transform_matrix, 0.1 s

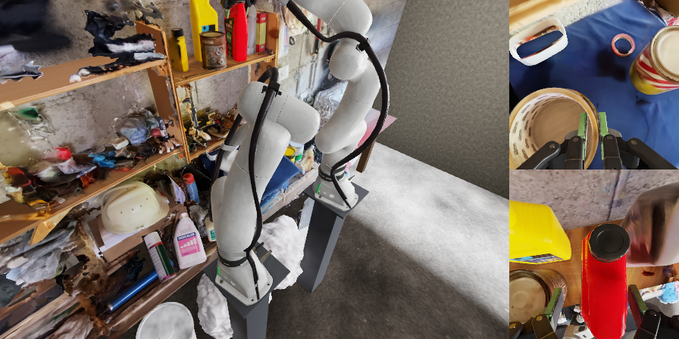R 488 -161 747, 47 -7 -88, -17 -99 -1, 74. L 360 -68 143, 60 -30 -74, -49 -87 -4, 12. Camera -425 614 976, 54 -52 -66, -69 -72 0
right matrix: 0.866 -0.168 0.470 0.488 -0.151 -0.986 -0.073 -0.161 0.476 -0.008 -0.879 0.747; gripper: 0.074
left matrix: 0.631 -0.493 0.599 0.360 -0.389 -0.869 -0.305 -0.068 0.671 -0.041 -0.740 0.143; gripper: 0.012

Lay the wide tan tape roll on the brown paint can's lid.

right matrix: 0.859 -0.180 0.479 0.439 -0.159 -0.984 -0.083 -0.165 0.486 -0.005 -0.874 0.789
left matrix: 0.618 -0.483 0.620 0.366 -0.393 -0.873 -0.289 -0.067 0.681 -0.065 -0.729 0.142; gripper: 0.000
